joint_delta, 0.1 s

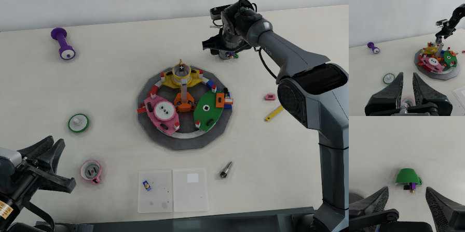R joints 19 137 -114 -15 56 23, 532 -169 61, 36 -9 -93, 4 -99 12, 70. L joints -14 17 -18 3 31 -4, 174 247 238, 87 -27 -41, -31 -95 -2, 20. Camera 2 0 695, 43 2 -90, -4 -100 -4

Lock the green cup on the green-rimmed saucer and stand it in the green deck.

R494525484502488491501 L500500500500500500501
